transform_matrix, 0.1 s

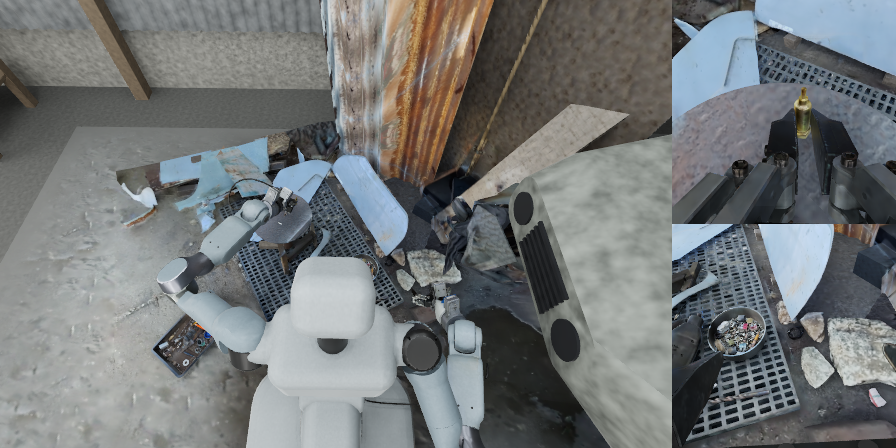R 300 -338 358, 78 20 -58, 25 -97 0, 101. L 686 178 347, 64 -38 -66, -55 -84 -5, 10. Camera -199 -7 1617, 52 0 -86, 1 -100 0
right matrix: 0.565 0.254 0.785 0.300 0.151 -0.967 0.205 -0.338 0.811 0.002 -0.585 0.358; gripper: 0.101
left matrix: 0.535 -0.546 0.645 0.686 -0.398 -0.836 -0.378 0.178 0.745 -0.054 -0.664 0.347; gripper: 0.010

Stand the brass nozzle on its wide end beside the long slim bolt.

left matrix: 0.475 -0.367 0.800 0.674 -0.216 -0.930 -0.299 0.168 0.853 -0.031 -0.521 0.334; gripper: 0.004
